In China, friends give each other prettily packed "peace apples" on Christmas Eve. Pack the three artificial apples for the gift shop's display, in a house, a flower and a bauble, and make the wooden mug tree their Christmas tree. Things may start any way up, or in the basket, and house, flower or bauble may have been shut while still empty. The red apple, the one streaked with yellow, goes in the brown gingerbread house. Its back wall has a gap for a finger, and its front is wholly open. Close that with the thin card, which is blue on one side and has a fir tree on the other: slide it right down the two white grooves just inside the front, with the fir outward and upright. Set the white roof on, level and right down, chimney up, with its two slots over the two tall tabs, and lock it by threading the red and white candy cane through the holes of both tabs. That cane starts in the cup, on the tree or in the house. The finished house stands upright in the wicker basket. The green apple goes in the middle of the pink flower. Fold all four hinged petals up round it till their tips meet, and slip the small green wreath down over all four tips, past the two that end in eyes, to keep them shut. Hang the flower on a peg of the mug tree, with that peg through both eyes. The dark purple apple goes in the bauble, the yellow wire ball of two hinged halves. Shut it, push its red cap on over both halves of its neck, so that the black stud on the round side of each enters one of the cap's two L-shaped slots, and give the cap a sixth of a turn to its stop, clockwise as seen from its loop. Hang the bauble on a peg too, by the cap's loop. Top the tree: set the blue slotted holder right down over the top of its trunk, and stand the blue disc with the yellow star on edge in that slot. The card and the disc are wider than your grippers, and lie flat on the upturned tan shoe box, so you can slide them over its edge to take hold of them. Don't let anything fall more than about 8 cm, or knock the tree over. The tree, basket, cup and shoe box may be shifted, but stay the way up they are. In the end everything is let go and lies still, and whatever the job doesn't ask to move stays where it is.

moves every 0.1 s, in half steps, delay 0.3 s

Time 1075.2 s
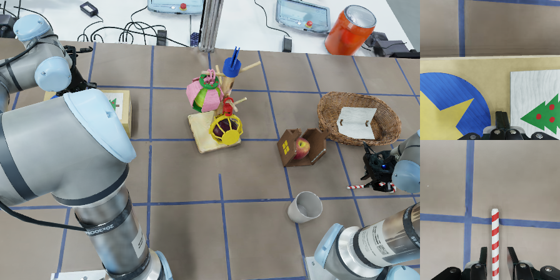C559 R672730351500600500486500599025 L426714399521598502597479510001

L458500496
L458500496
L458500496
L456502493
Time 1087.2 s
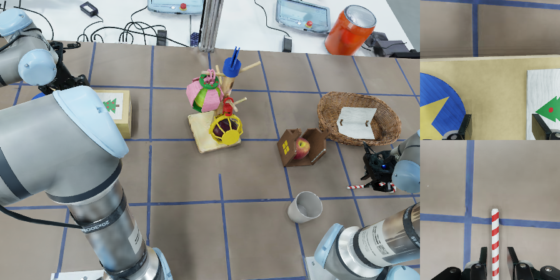C559 R672730351500600500486500599025 L420710399525597502596475510067

L458486496504500474500
L458486496504500474500
L456486497504500474500
L454486497504500474500
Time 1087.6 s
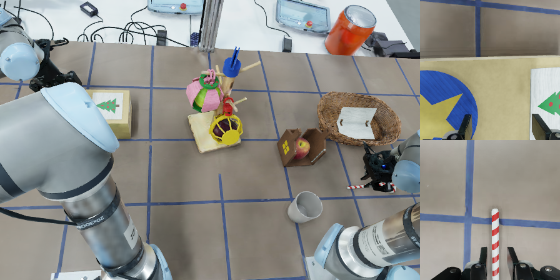C559 R672730351500600500486500599025 L415707399534594503593466510067

L452486497504500474500
L456486495503500476500
L456486495503498476500
L456486495502498474500
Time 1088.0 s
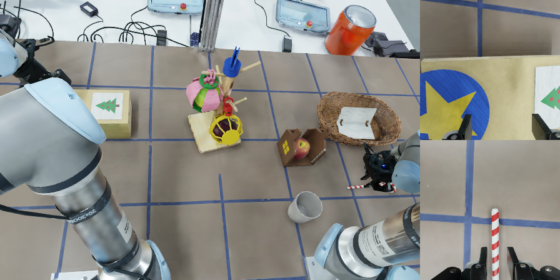C559 R672730351500600500486500599025 L410706398544590504589456509067

L454484495502498474500
L454484495504500472500
L456486497504500474500
L456486497504500474500
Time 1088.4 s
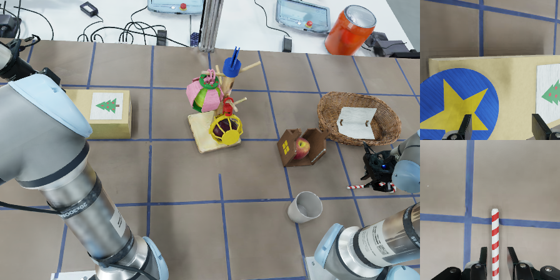C559 R672730351500600500486500599025 L405705398553585505584447509067

L456486497504500474500
L454486495504498474500
L452484495504498474500
L456486495503498476500
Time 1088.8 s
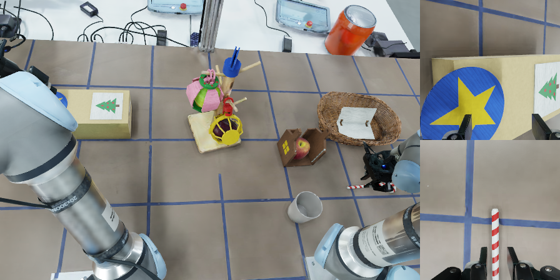C559 R672730351500600500486500599025 L399703397563577506577437508067

L456486495504500474500
L456488495504500472500
L454490495504500470500
L456492495504500470500
